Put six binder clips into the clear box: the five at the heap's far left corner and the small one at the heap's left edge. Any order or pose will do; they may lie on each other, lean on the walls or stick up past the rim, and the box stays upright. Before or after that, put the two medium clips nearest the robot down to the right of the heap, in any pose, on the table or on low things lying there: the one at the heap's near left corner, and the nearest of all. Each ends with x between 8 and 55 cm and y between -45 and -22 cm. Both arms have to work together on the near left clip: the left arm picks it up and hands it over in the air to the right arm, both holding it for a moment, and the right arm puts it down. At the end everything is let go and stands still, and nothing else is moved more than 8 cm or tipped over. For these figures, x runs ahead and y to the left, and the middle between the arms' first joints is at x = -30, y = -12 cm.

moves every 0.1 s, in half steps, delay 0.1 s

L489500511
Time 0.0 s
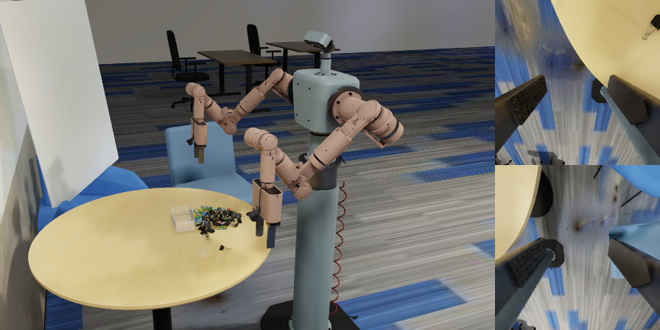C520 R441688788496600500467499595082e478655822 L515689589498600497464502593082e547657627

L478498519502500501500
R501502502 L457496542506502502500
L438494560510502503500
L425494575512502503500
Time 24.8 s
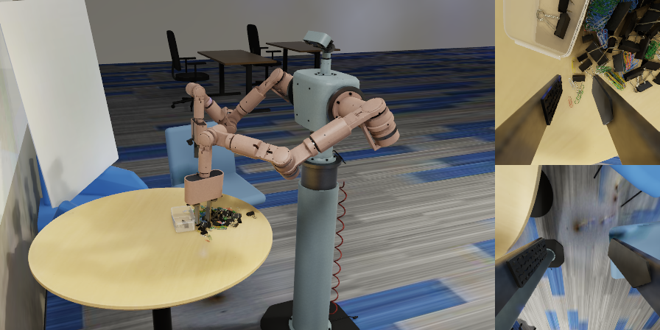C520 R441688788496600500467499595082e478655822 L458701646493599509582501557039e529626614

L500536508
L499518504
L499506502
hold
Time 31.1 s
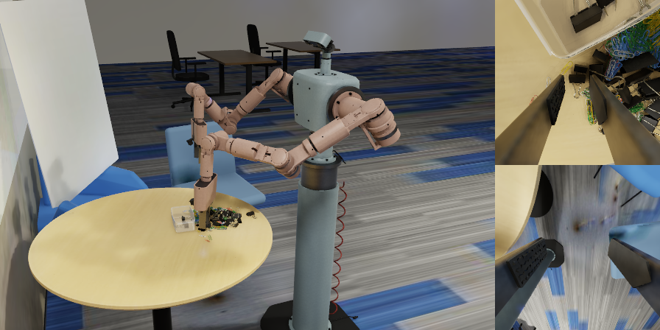C520 R441688788496600500467499595082e478655822 L458708653493600502525499597032e529630624

L501514498
L500518500
L500514500
L500510500
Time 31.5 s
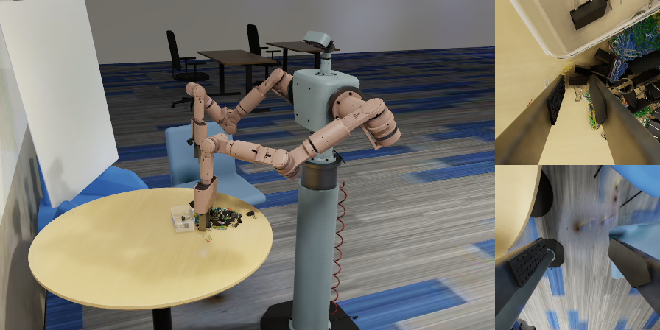C520 R441688788496600500467499595082e478655822 L458711652493600502525499597032e529631624

L500504500501500498520
L502502501501500498520
L500502500500500500506e503508503
hold
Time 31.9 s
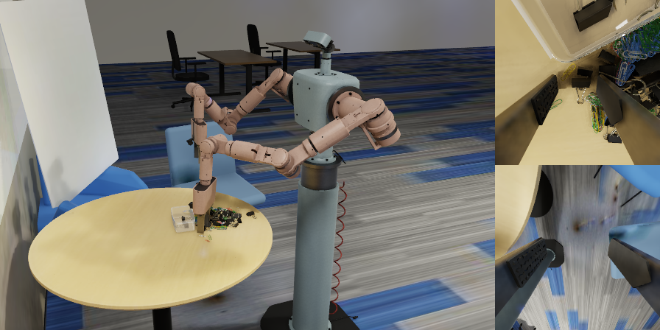C520 R441688788496600500467499595082e478655822 L458711651493600502525500597051e529630625

hold
hold
hold
L502504501
L502504501500500500466
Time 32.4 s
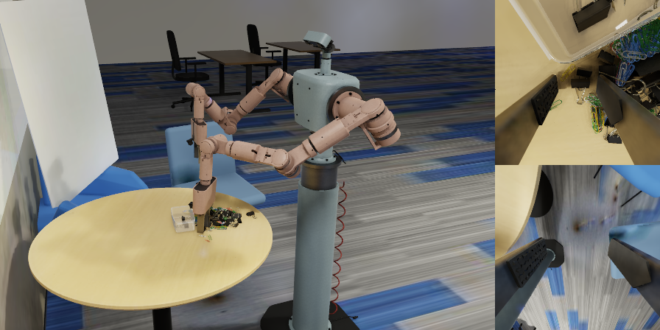C520 R441688788496600500467499595082e478655822 L457711652493600502526500597051e529631625

L502502501500500500466
L502500501500500500487
L500500500500500500493
L500500500500500500494
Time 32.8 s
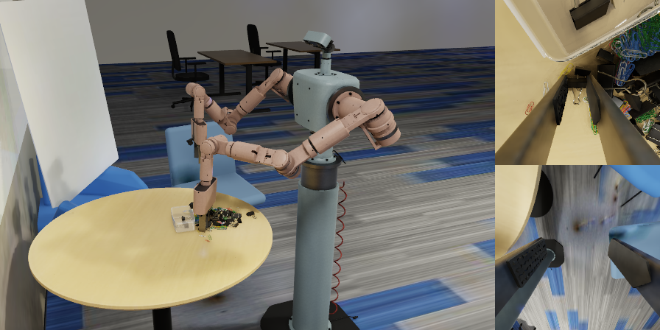C520 R441688788496600500467499595082e478655822 L458712652493600502526500597024e529631625

L500500500500500500494
L501492498500500500504
L502484499
L502460499503492505500
L504440499506488508500
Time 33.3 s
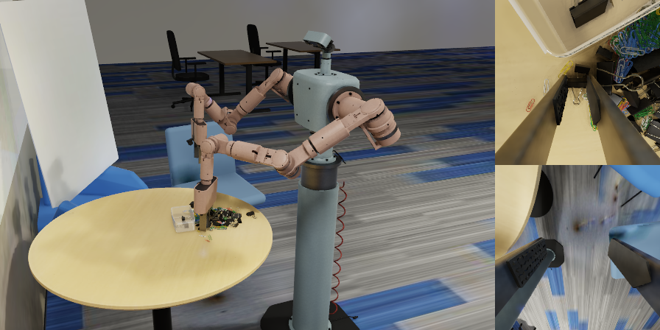C520 R441688788496600500467499595082e478655822 L459710652492600502524500597024e530632624

L489438509508482515500
L473442522511474520500
L448464540513474520500
L427484555513474520500
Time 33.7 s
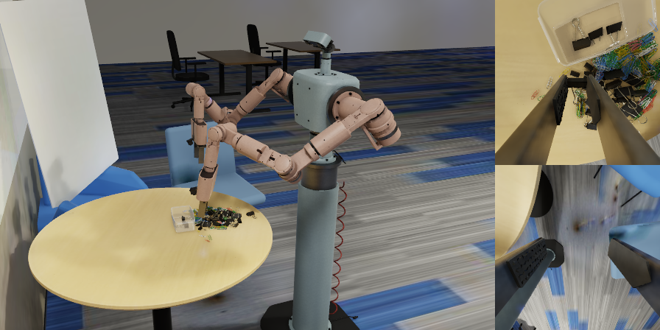C520 R441688788496600500467499595082e478655822 L455697656480598507508494599024e531634620

L418496565511474520500
L415504568511474520500
L430524558508480515500
L448540546505486512500
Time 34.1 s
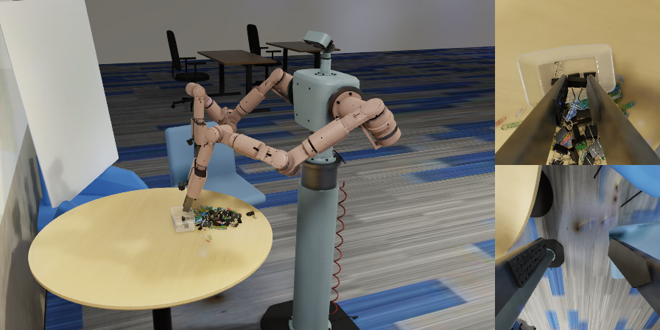C520 R441688788496600500467499595082e478655822 L438698668465593510490486598024e529633630

L469548529505492505500
L485552517e496490522
L494536507
L500520500
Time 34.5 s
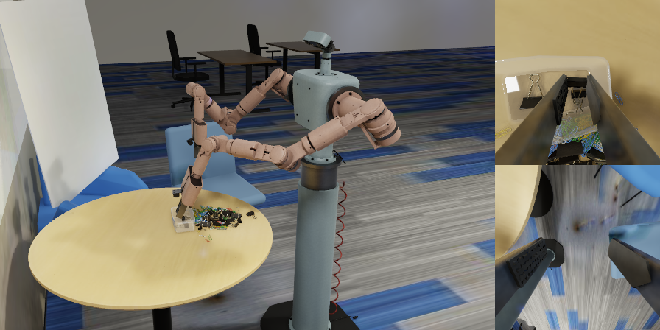C520 R441688788496600500467499595082e478655822 L431707673461591510485482597024e529631637

L498506501
hold
hold
hold
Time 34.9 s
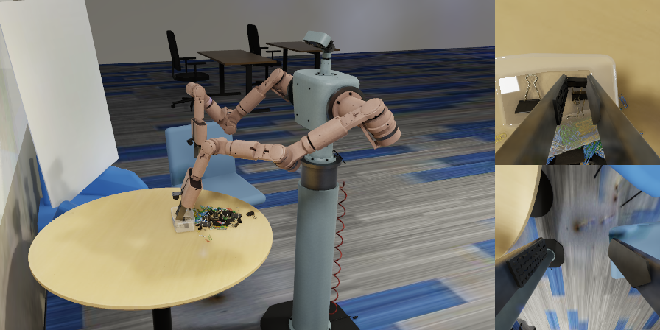C520 R441688788496600500467499595082e478655822 L431709673461592510485483597024e528630637

hold
R511502484500492500460 L500500500499500502514
R519504470500484500460 L500500500499500502508
R538508438498468499484 L502494501
